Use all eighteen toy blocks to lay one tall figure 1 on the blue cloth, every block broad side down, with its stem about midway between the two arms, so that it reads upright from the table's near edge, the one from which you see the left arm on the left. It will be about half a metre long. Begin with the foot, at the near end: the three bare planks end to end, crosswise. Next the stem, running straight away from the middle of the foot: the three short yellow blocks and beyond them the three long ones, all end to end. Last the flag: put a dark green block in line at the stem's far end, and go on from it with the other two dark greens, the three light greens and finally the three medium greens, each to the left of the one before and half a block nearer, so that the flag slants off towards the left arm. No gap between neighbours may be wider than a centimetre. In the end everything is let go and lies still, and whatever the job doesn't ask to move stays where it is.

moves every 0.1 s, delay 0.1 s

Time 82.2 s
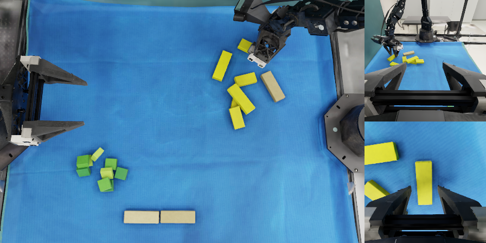C577 R555693350482597513549497587047 L459625287599510500501496400068

R503490496
R504479496
R506472489498505499500
R507472484498511498500
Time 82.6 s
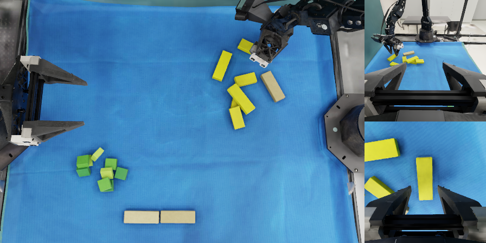C577 R557688348484598512552498586047 L459625287599510500501496400068

R508477477497515497500
R508483472496516496500
R509487470496516496500
R510490469495517496500
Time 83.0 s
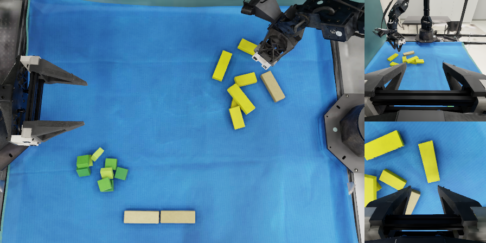C577 R560682340491599510570499572047 L459625287599510500501496400068

R511492468495517496500
R510493469496517496500
R507496479497510497500
R506499481497508497500
